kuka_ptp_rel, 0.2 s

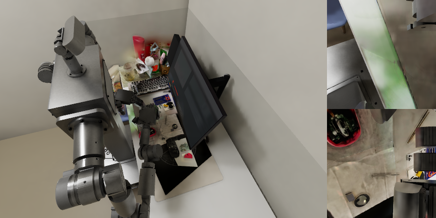R joints -93 75 -162 110 151 4 9, 251 6 91, 20 17 -97, -72 -65 -26, 35, tips -60 -68 136, -67 -110 133, -42 -127 131, -6 -90 64. L joints -10 -106 -75 115 -133 -43 -12, 140 142 39, -14 -22 -96, 99 6 -15, 99, tips -59 60 142, -82 170 130, -62 199 127, -11 105 32. Camera 181 -537 973, 16 55 -82, 96 -28 0

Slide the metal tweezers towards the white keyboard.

R: GRIP(36.9)
L: PTP_REL {A1 -1.96, A2 1.62, A3 -0.46, A4 0.59, A5 0.68, A6 1.40, A7 -2.46}
